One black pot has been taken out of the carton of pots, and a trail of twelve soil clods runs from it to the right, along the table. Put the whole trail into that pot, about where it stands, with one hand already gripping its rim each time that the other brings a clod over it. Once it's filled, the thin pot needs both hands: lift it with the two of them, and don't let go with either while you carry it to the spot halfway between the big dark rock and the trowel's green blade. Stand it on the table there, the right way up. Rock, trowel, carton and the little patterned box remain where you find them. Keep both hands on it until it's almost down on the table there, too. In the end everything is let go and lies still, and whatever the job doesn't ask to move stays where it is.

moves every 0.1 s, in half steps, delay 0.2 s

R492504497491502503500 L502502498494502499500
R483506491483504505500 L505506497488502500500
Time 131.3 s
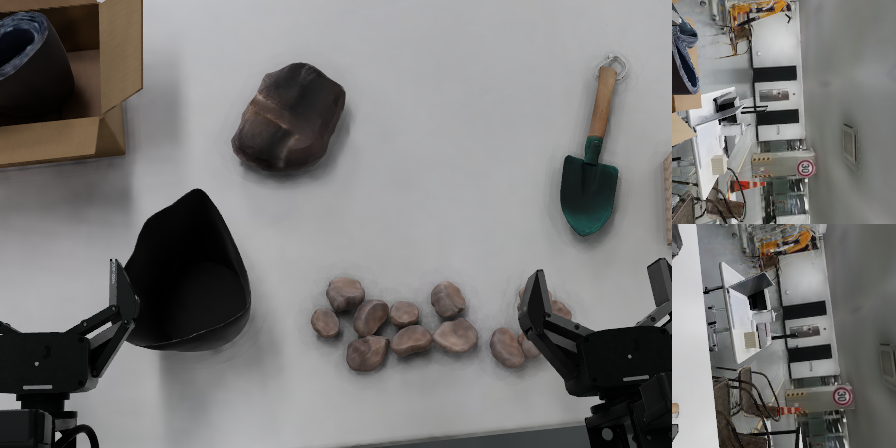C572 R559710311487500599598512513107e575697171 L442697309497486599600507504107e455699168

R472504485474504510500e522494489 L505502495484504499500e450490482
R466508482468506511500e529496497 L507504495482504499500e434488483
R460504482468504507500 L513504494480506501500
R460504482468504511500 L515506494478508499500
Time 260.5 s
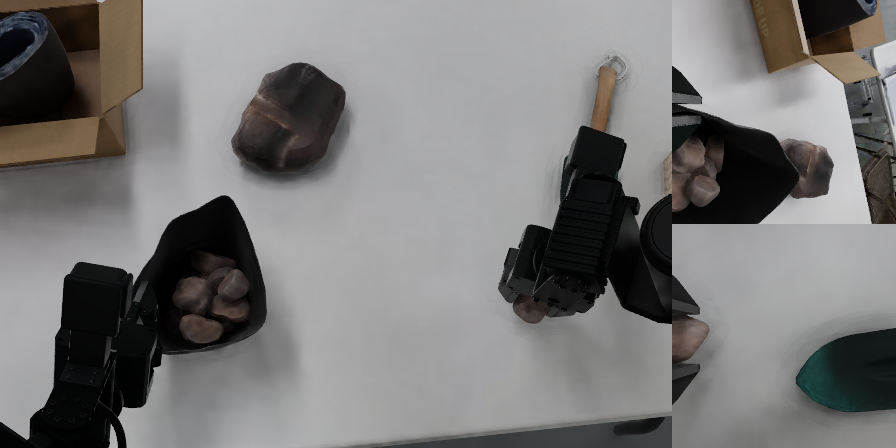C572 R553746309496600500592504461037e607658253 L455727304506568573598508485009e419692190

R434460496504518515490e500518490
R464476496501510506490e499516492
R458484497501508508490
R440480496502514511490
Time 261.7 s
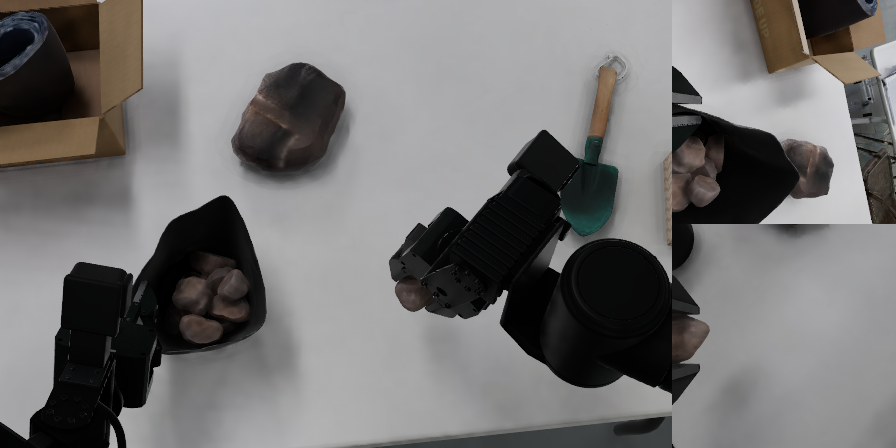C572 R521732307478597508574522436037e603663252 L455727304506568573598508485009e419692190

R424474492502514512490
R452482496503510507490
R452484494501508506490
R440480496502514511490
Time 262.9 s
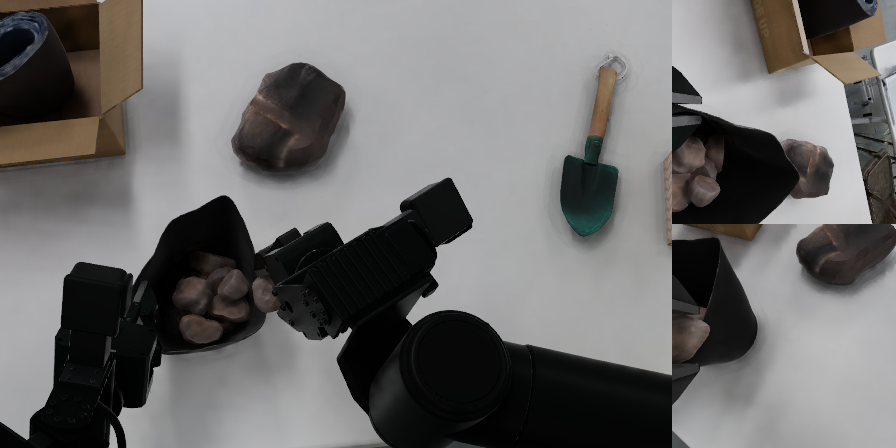C572 R488720303464591520548536420037e580672254 L455727304506568573598508485009e419692190

R434486494500514510490
R452516507501506504490
R465548519
R473560518
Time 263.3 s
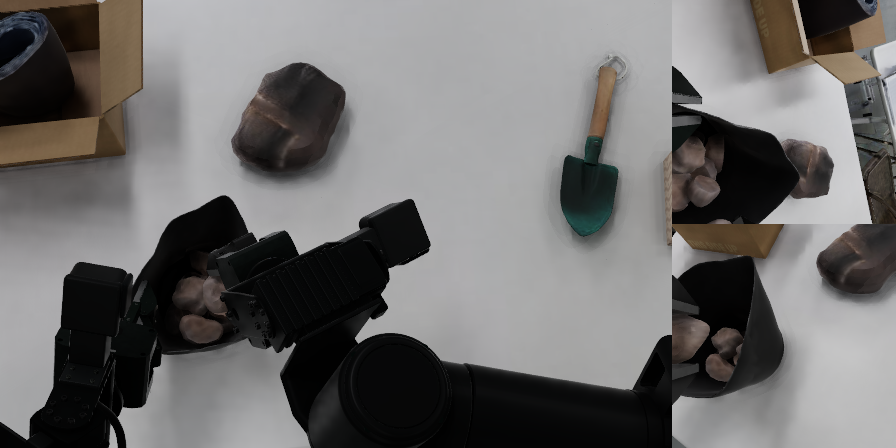C572 R476719303461588525538540417037e570675253 L455727304506568573598508485009e419692190

R480540509
R485530508
R484530510
R487530508
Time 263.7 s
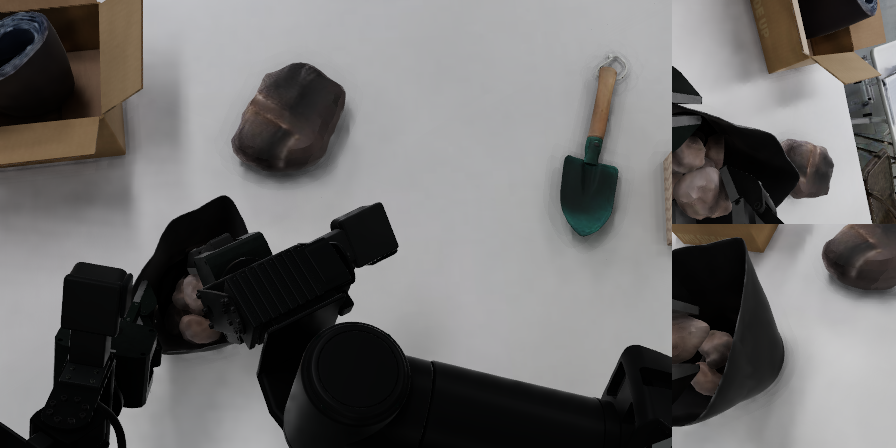C572 R472728306461589525538540416037e565676251 L455727304506568573598508485009e419692190

R489524508
R491518507e489490506
R491514505e493488509
R496508512
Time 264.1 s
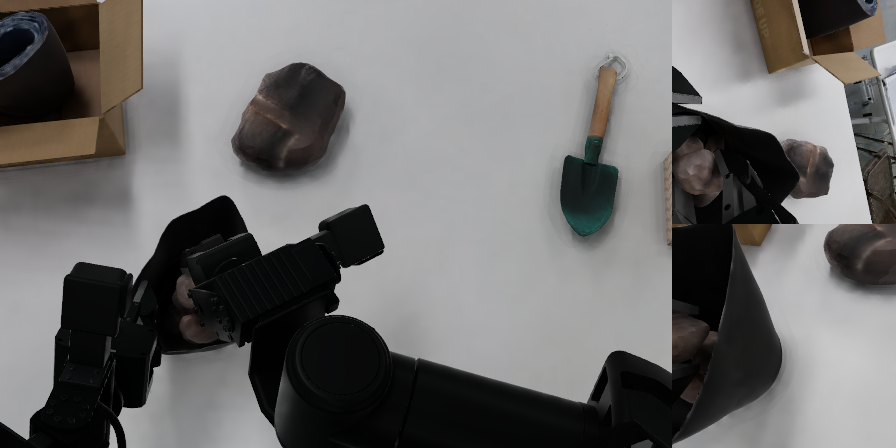C572 R469735306461589524538539416037e561676251 L455727304506568573598508485009e419692190

R494508509
R493510507
R493510507
R495506505
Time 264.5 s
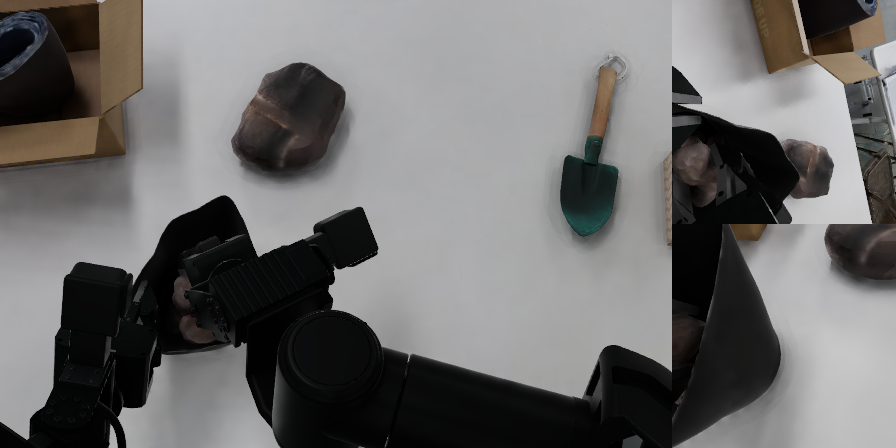C572 R468737308461589524538540416037e560675251 L455727304506568573598508485009e419692190

R497502504500500500514
R500498502500500500511
R499494504502500500509
R499496504
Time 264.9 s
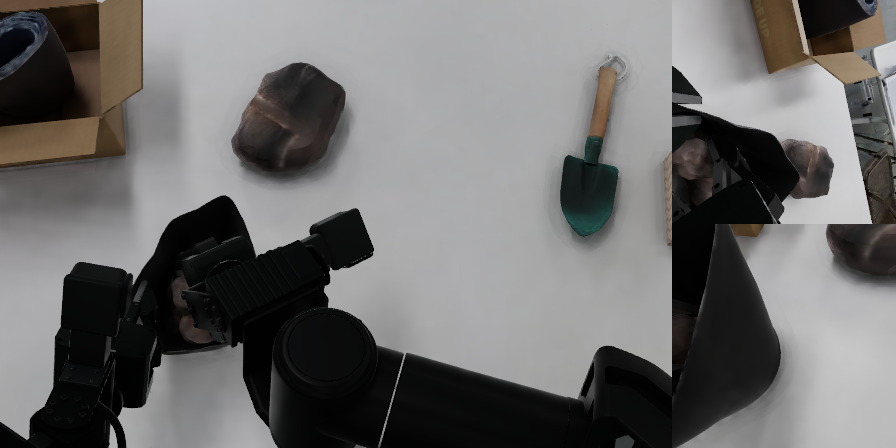C572 R468739308461589524538539416046e559675251 L455727304506568573598508485009e419692190

R499496506
R501498504
hold
hold
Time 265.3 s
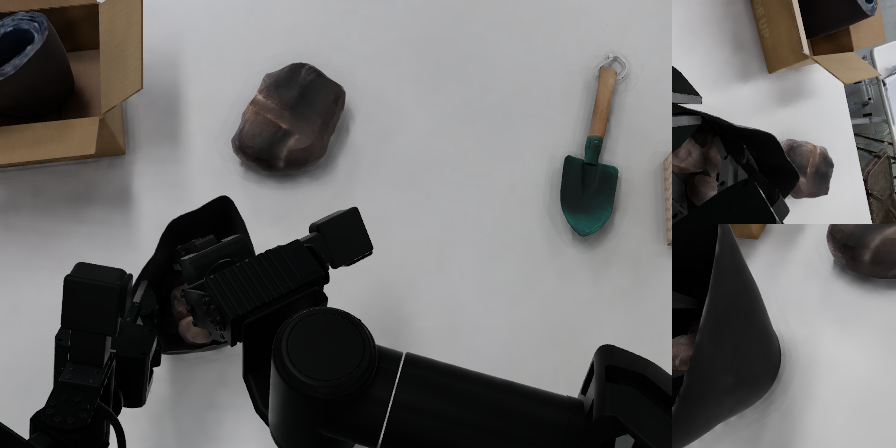C572 R467738308461589525538540416047e559675251 L455727304506568573598508485009e419692190

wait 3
R509480495
R518458489
R527434484
R533420481
R530432487504494499489
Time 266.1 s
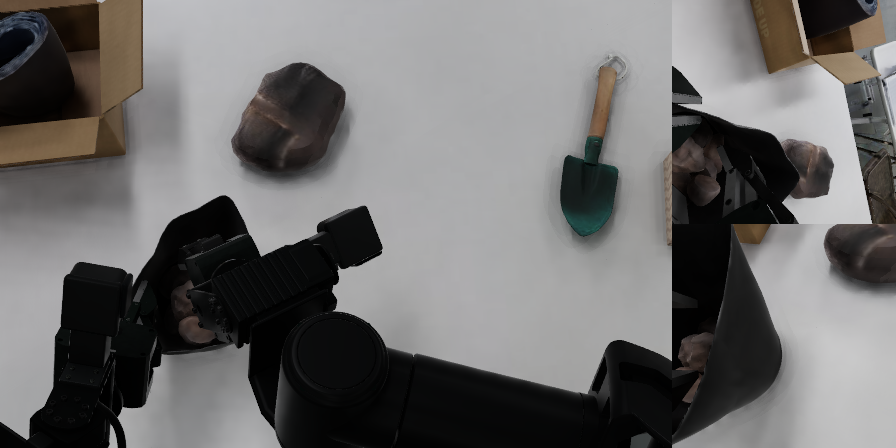C572 R471731306462589524538539416047e564674253 L455727304506568573598508485009e419692190

R525448494509488495489
R519474497514480490492
R510490502516474486500
R508498501517472484500
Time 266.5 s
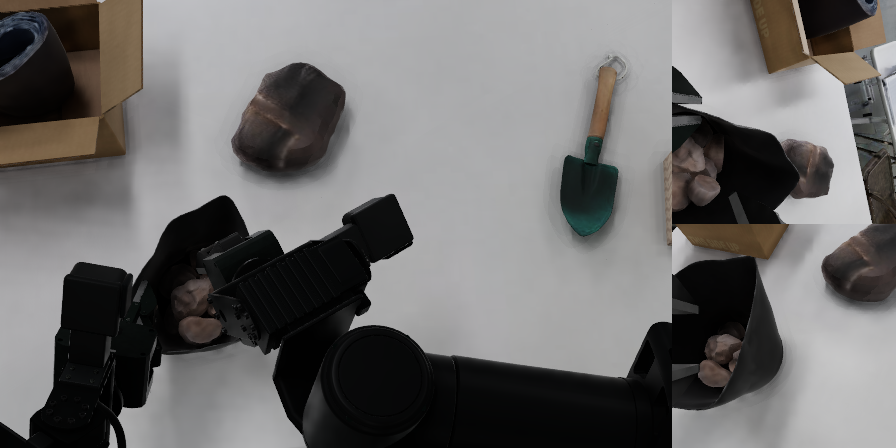C572 R476721304462589526544542421037e571671256 L455727304506568573598508485009e419692190

R510498504519472485500
R510500504519472485500
R510500504517472484500
R510498504517470484500
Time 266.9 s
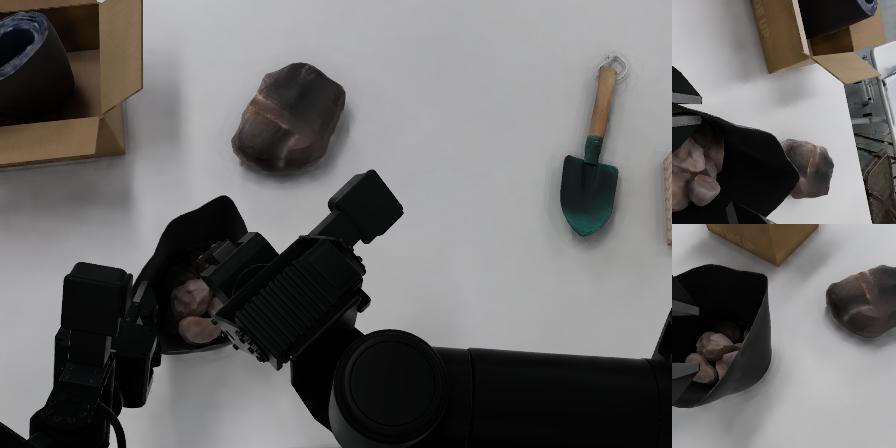C572 R478720304466589531566546440036e575666259 L455727304506568573598508485009e419692190

R511498506519472485500
R511500506519472485500
R510500504519472485500
R509498506519472485500
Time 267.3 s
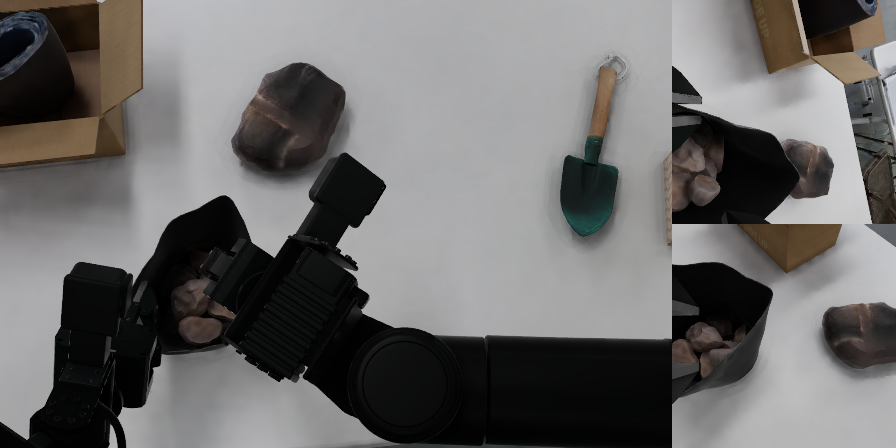C572 R479720305469588535581544462036e577661262 L455727304506568573598508485009e419692190

R507500505517472484500
R509500506519472485500
R509500507519472485500e509486506
R509500506517472484500e508488503
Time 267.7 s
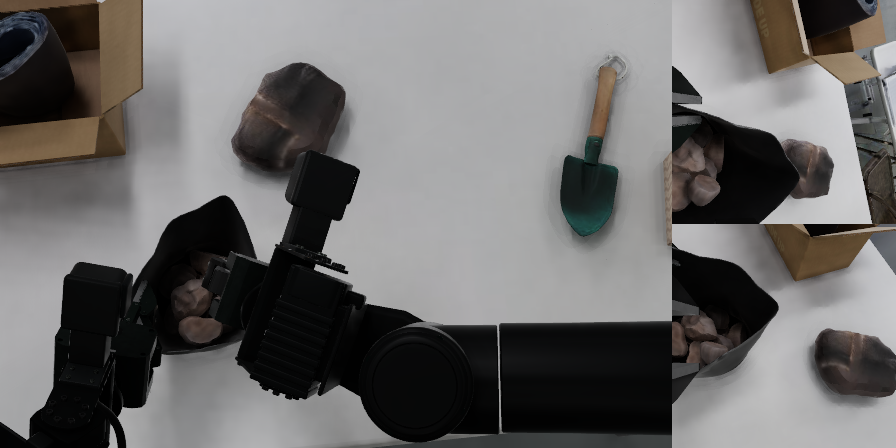C572 R480720305470587540591539483036e579656264 L455727304506568573598508485009e419692190

R509502506516474486500
R509502507518474487500
R507504505519474485500
R505502505519472485500
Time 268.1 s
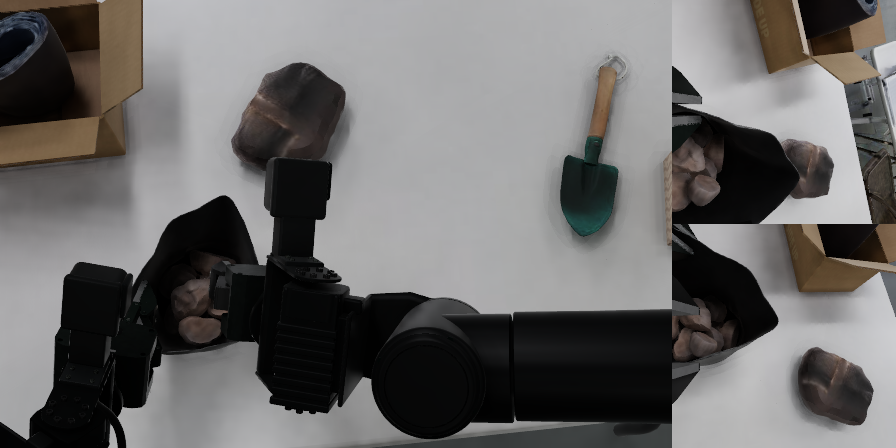C572 R482721306470584545595528510036e581652265 L455727304506568573598508485009e419692190

R505502505517472484500
R503518507510484489500
R501532508505496497500
R499536504e495530491
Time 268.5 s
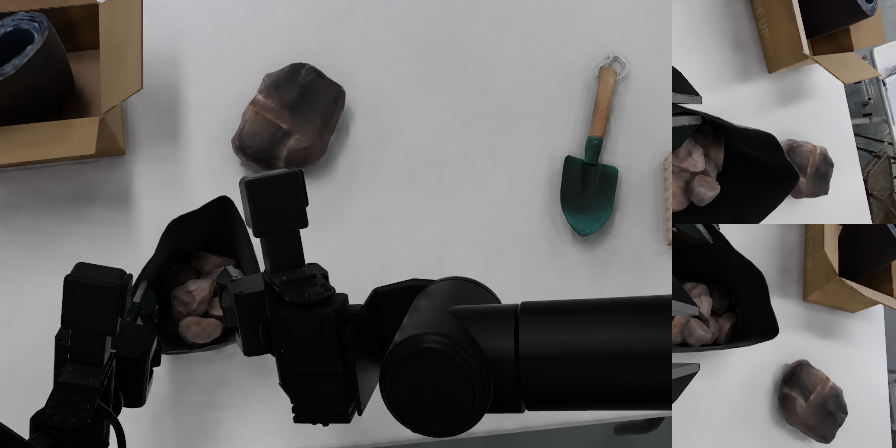C572 R483722307470582549594518528036e581649266 L455727304506568573598508485009e419692190

R500530502e496530489
R496524499
R494518499
R494516499
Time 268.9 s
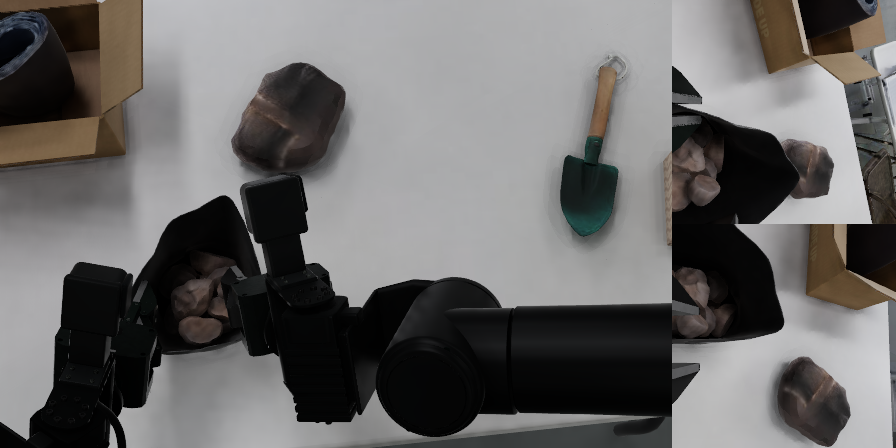C572 R483728308470581550594516529036e579653265 L455727304506568573598508485009e419692190

R496516501
R496516501
R496516501
R496512499
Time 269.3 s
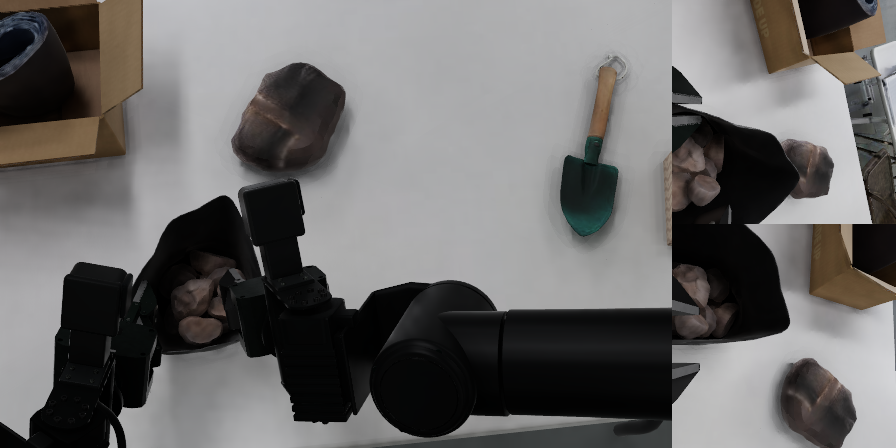C572 R483731309470581550594516529036e578654265 L455727304506568573598508485009e419692190

R498506498500500500464e501512494
R498502500500500500464e503510494
R500502500498500500477
R498500498500500500495
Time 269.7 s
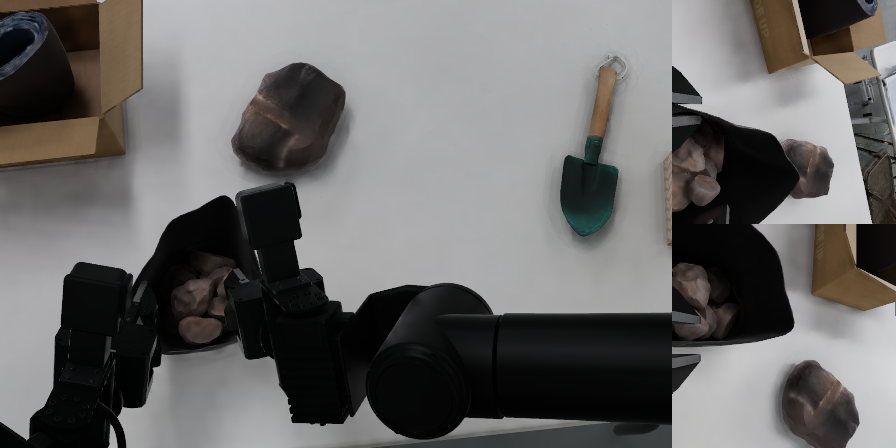C572 R482733309470581550594516530014e577656264 L455727304506568573599508485009e419692190

R498500498500500500495
R498500498500500500495
hold
hold
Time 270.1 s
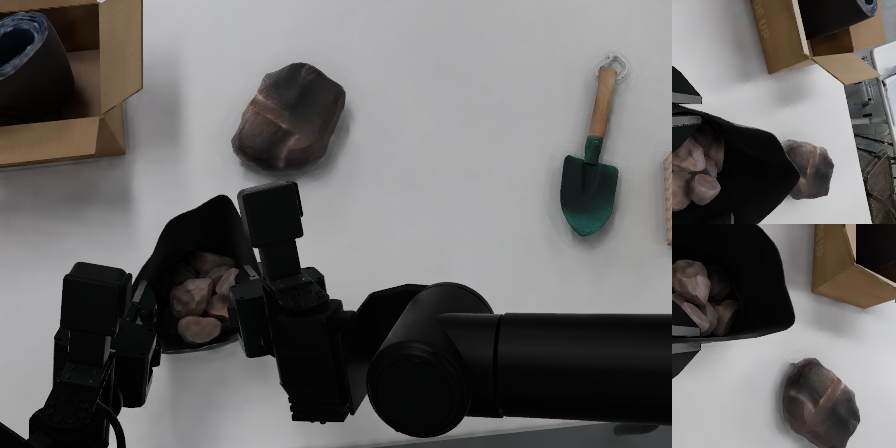C572 R482733309471581550594516529005e578655264 L455727304506568573599508485009e420692191

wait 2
R498476502498500500495 L498478502498502498492
R496452501496500497495 L495456503497502495492
R497420516497500495495 L497426516497500493492
R502402525497500493495 L502410525497498491492
R522420542499500496495 L522428542499498492492
R540448553499500496495e526474504 L540456553499498492492e528498579
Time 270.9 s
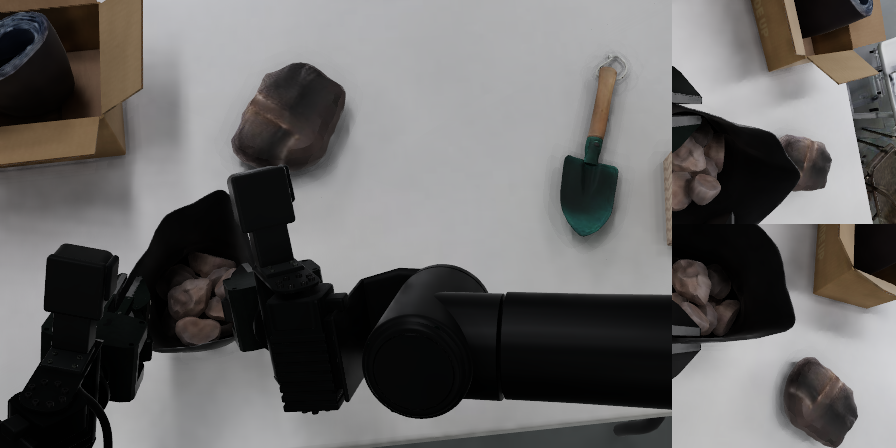C572 R483724308474585546595513528005e578651266 L455719304509572569599504483009e422693197

R545470546497500495495e522484501 L545476546497500491492e514490567
R546480544496502497495 L545488546497502493492
R553490547495500495495 L553496547497500495492
R551490547495500495495 L552498545497500495492
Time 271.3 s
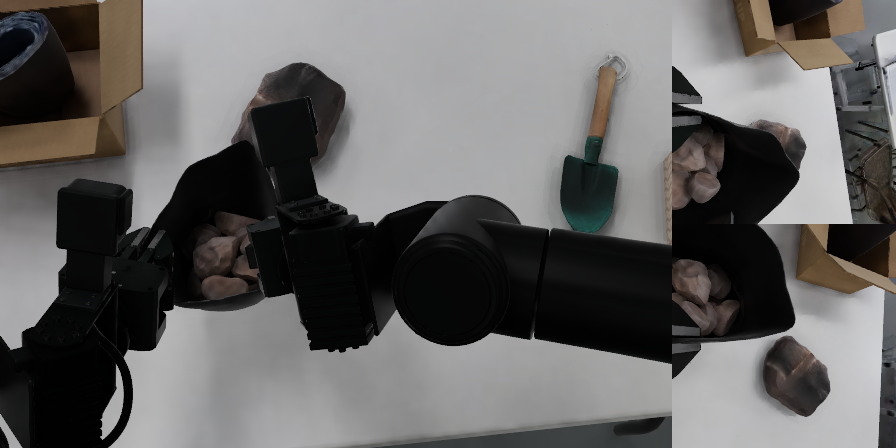C572 R492715318478587543595510528005e582644267 L464712313513573567599497483009e429693212

R549490546497502495495 L552498545497500493492e502480551
R553492547497502495495 L553498547497500493492e494474552
R550494544496500497495 L552500545497500495492
R554494543 L554498543
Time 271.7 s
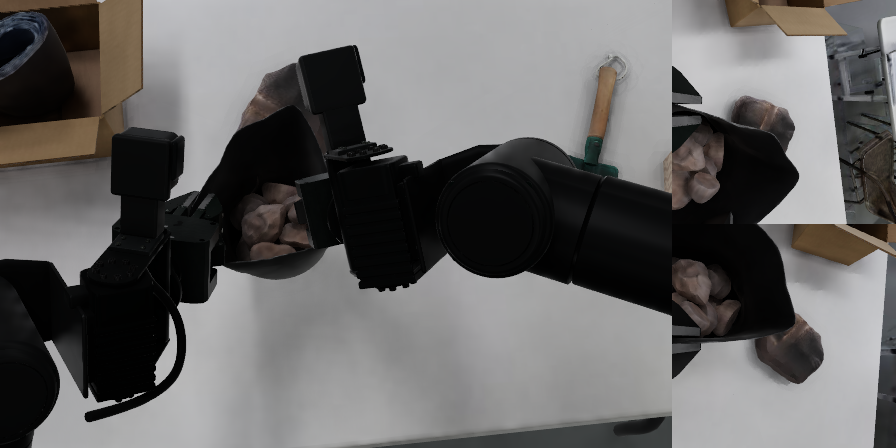C572 R503715327482590540596507528005e585641268 L475712322516575564598493484009e435691222

R558494544500502500495e519496497 L558498542e515478547
R557494539e517500497 L557498539e507474546
R555494539 L557498539
R558494542 L560498540
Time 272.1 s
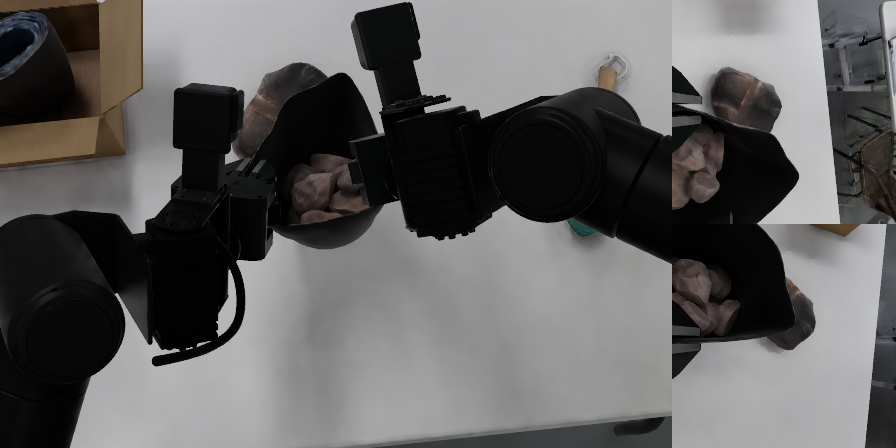C572 R515715335483590539596506528005e588638267 L486713330517575564598491484009e439687231

R556492541 L558496540
R557494539 L557496539e523468544
R558494540 L560498540e521464546
R557494539 L557498539
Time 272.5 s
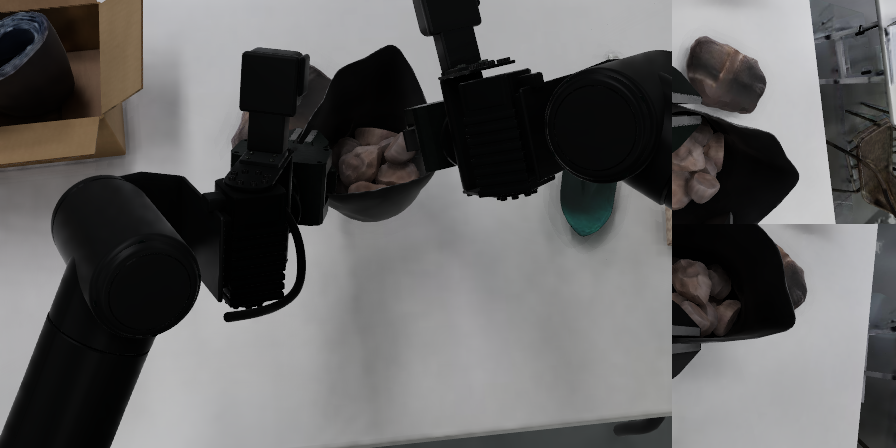C572 R527715342483590539596506528005e591637267 L498713338517575564598491485009e445683239

R555504539 L555508537
R553516539 L555520537
R546518532 L546522530e526468530
R527528521 L527532519e509476522
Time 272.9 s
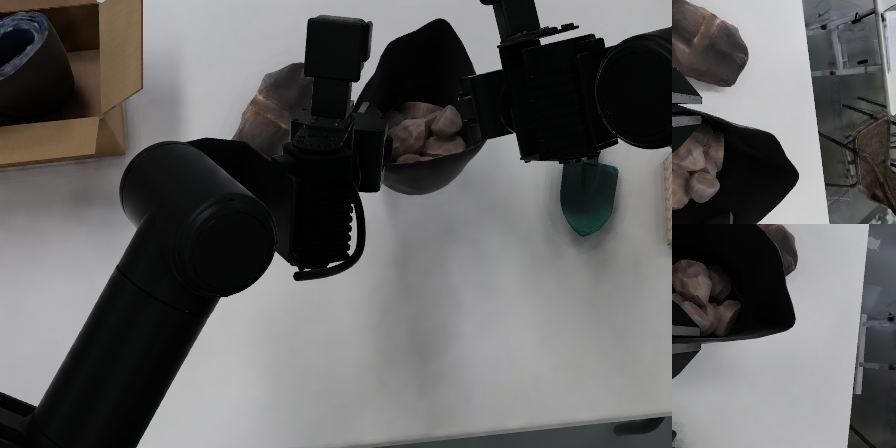C572 R537717349483590539596506528005e592636267 L509715345517575564598491484009e451678245

R512536512 L514538512
R507538507 L509540507
R503518507e488518500 L505520505
R499512504 L499516504e493490509
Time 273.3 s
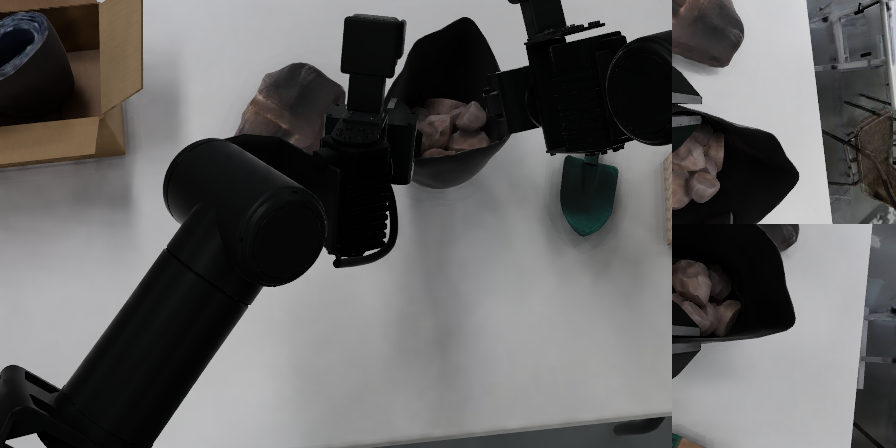C572 R544725353483590539596506528005e589639267 L515723349517575564598491484009e454675249

R497514504 L499518504e489488508
R495516503 L496518501
R495512503 L496514501
R495510503 L497514504
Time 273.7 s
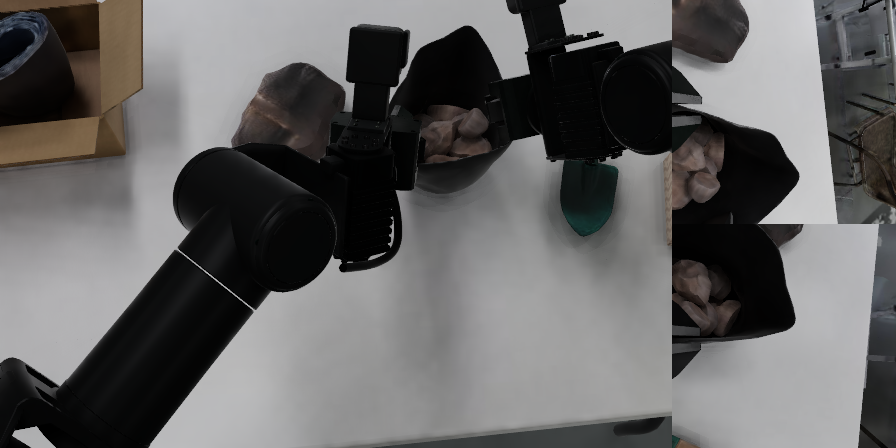C572 R544728353483590539596506528005e588641267 L516726349517575564598491484009e454674249

R498512502 L500514502
R498512502 L500514502e495492507
R498510502 L500512502e493488509
R495502503 L495504503
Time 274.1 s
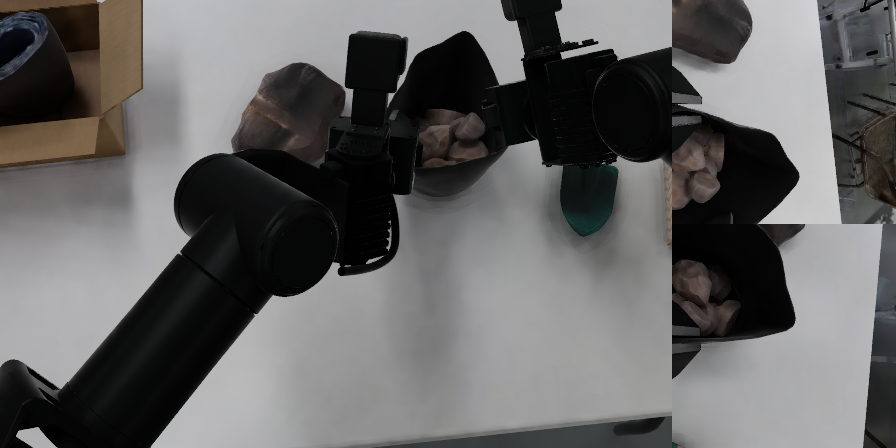C572 R544732353484591539596506527005e587643267 L516730349517575564598490484009e454674250

R495498503 L497500504
R495496503
R495496503
R496498501
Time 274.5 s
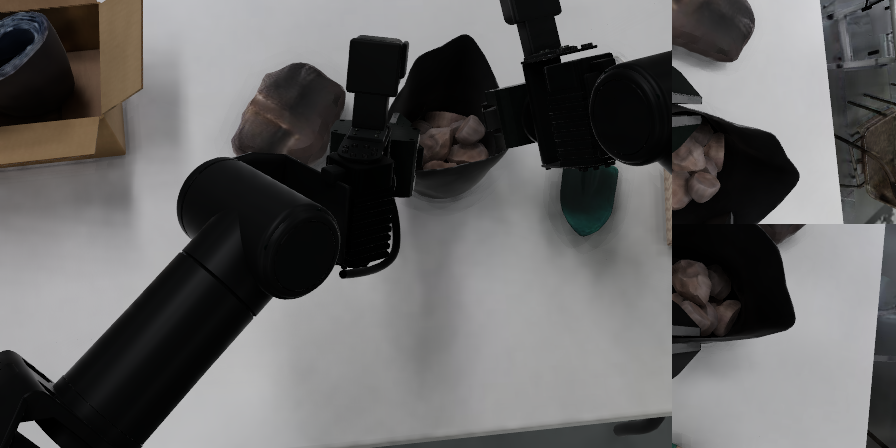C572 R544733353483590539596506527005e586644267 L516730349517575564598491484009e453673250

R496498501
R498496502
hold
R498498502500500500523 L498500500498500500520
R498498500500500500523 L498500500498500500520
R502498500500500498517 L500500500500500500515
R506500501500500498505
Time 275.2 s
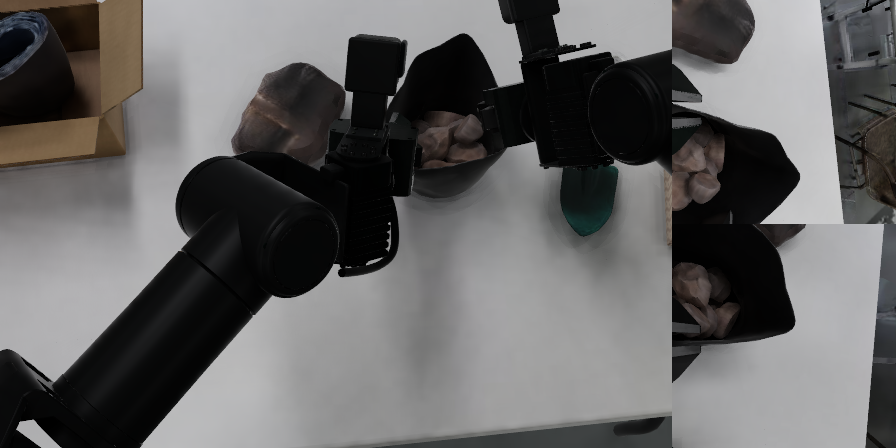C572 R542732353482590539596507528023e586644267 L515731349517575563598491484024e453672250

R506502501
R506502501
R504502501
R502482500 L500478500
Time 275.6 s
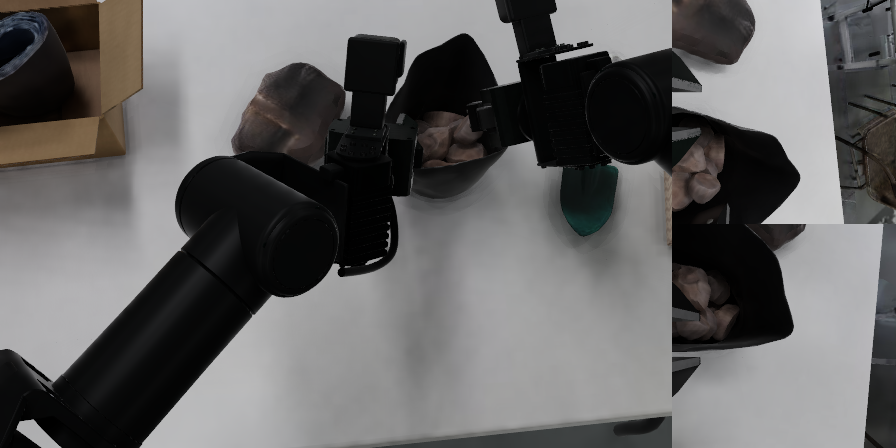C572 R543732353483590539596506528027e586643267 L515731349517575564598491484027e453672251

R502460500 L500458500
R502434498 L497436495
R501418494 L496424487
R504404485 L492414472
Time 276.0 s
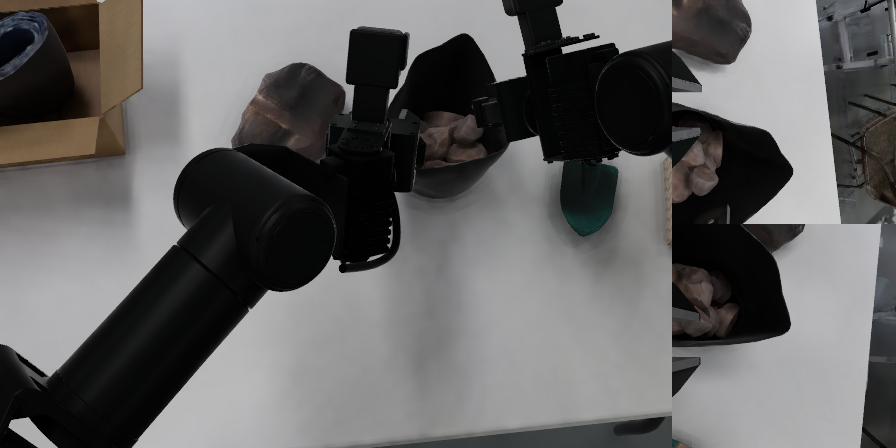C572 R544726352484591539596506528027e590640267 L515724348517576563598492484027e450672251

R508396477 L488408460e456492497
R512408478 L488422460e458494497
R509420479 L490436464
R504456488e519496493 L497464479
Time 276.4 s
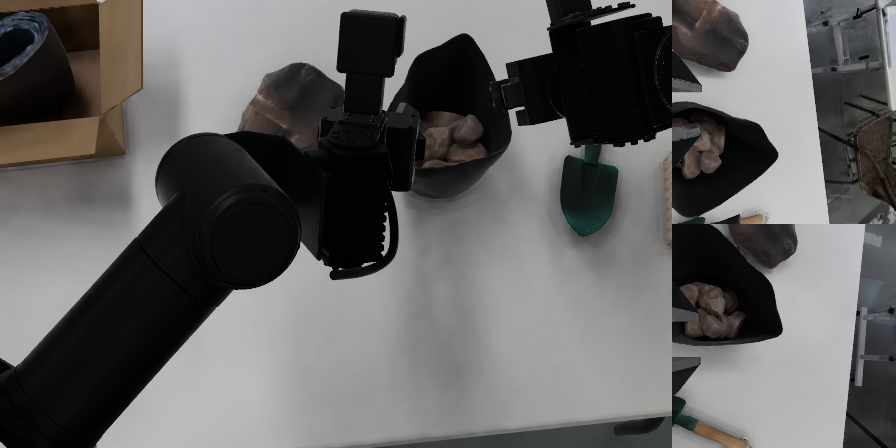C572 R546707348483591539596506527027e598633265 L513707341516576563598491485027e444671250

R498484500e504508499 L499490496
R494504497 L498504498
L498502500
L498502500
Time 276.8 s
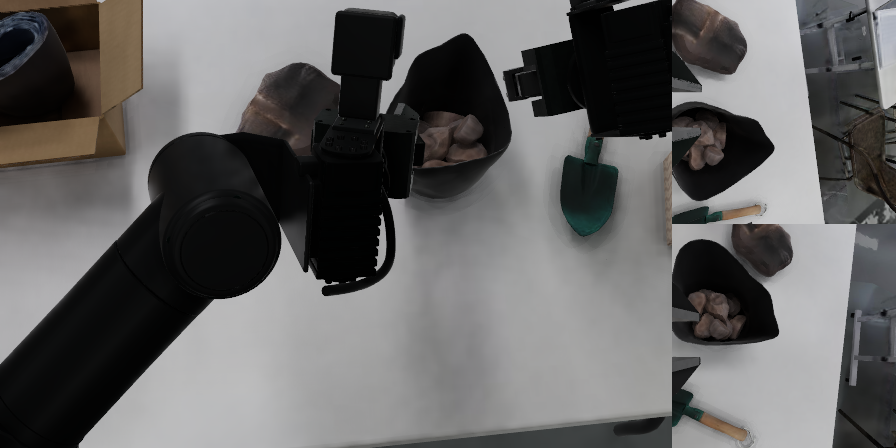C572 R546701347483590539596506528027e602631263 L513702338517575564598491484027e442670250

hold
hold
hold
hold
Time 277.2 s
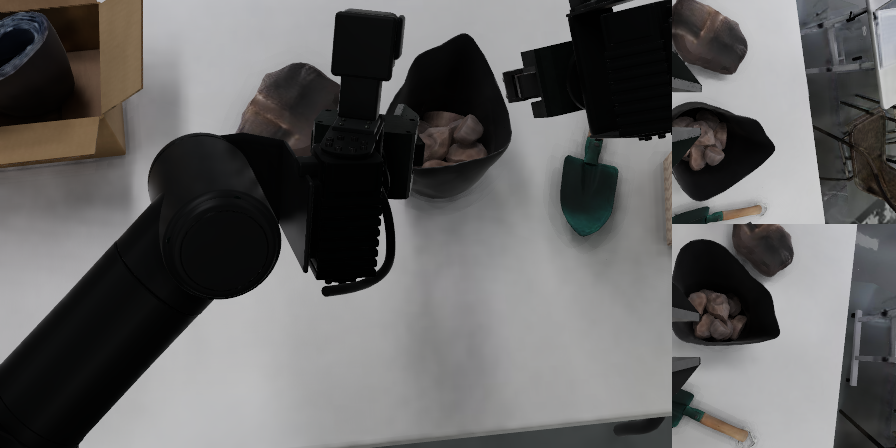C572 R546701347483590539596506528027e602631263 L513702338517575564598491484027e442670250

hold
hold
hold
hold
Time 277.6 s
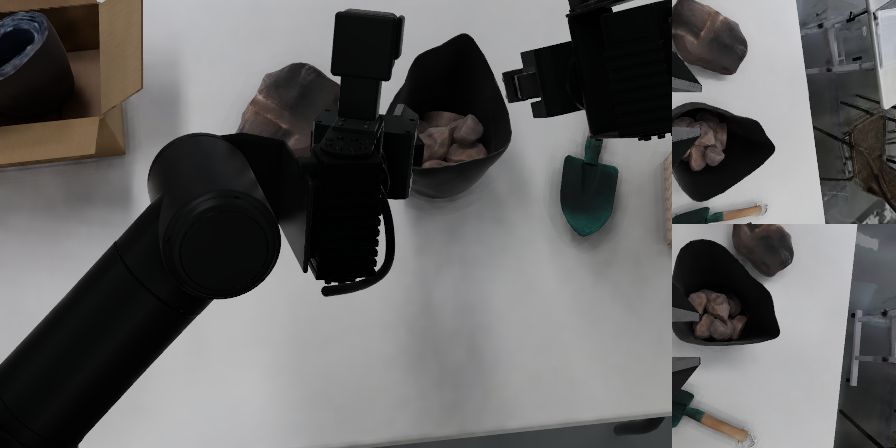C572 R546701347483590539596506528027e602631263 L512702338517575564598491484027e442670250

hold
hold
hold
hold
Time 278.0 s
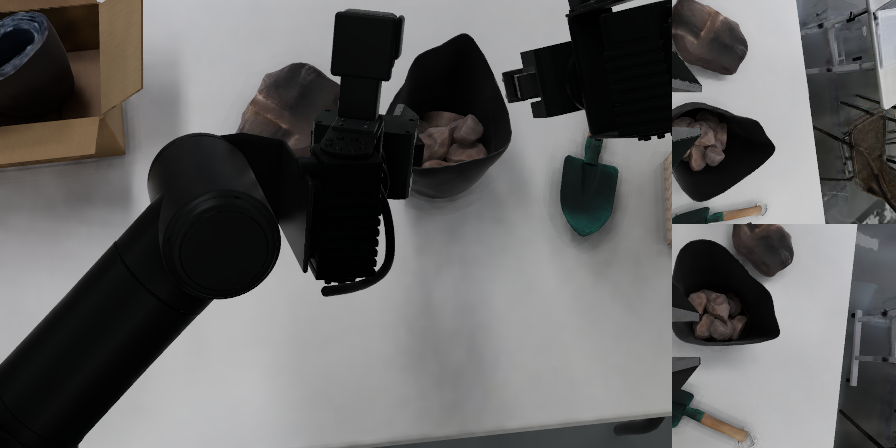C572 R546701347483590539596506528027e602631263 L512702338517575564598491484027e442670250

done
